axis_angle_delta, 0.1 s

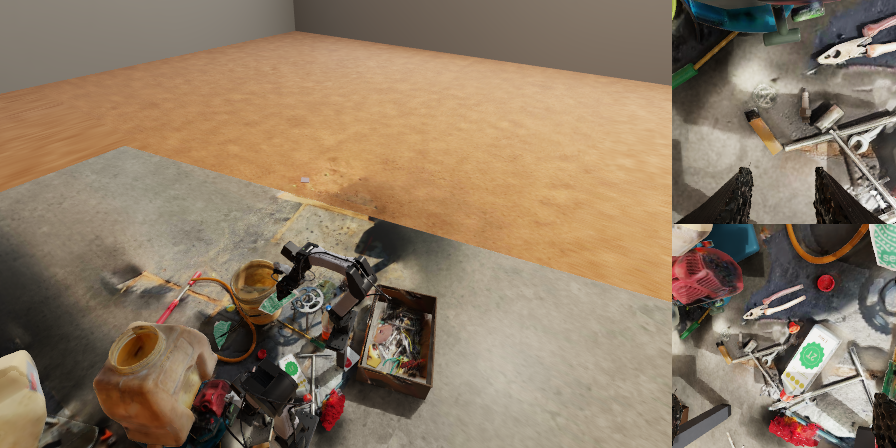R 250 -214 485, 38 37 -85, -5 -91 -42, 94. L 223 183 263, 35 0 -94, -3 -100 -1, 33. Camera -241 499 1572, 27 -72 -64, -94 -35 0

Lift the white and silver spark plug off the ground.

right position: -0.1 1.6 -0.6; rotation: 0.95 -0.29 0.10 5.7
left position: 1.6 -1.0 -3.2; rotation: -0.14 -0.94 0.32 4.8; gripper: 3.2
